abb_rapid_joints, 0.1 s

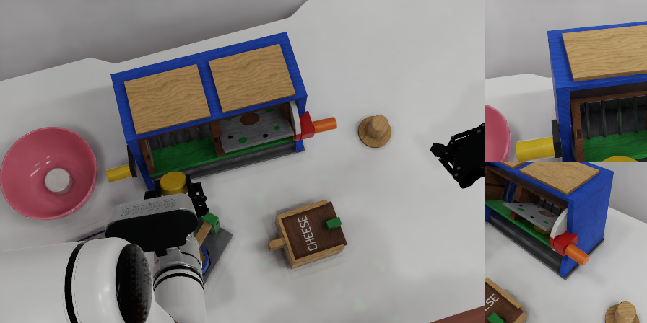R joints 22 42 21 104 21 7 -129, 340 -268 173, 51 43 -74, 65 -76 0, 0. L joints -95 -107 31 -100 -14 68 11, 413 95 118, 74 -10 -67, -13 -99 1, 40. Camera 179 64 947, 28 -9 -96, -30 -95 0
T_ROB_R: MoveAbsJ [22.0,42.2,21.1,103.6,21.5,7.4,-129.3], vmax, fine, tool0;
T_ROB_R: g_MoveTo 0.0;
T_ROB_L: MoveAbsJ [-95.5,-107.3,31.0,-99.5,-14.1,68.1,11.1], vmax, fine, tool0;
T_ROB_L: g_MoveTo 39.5;

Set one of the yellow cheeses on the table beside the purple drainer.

T_ROB_L: MoveAbsJ [-87.9,-101.1,44.1,-111.4,5.6,78.5,5.1], vmax, fine, tool0;
T_ROB_L: g_MoveTo 26.8;
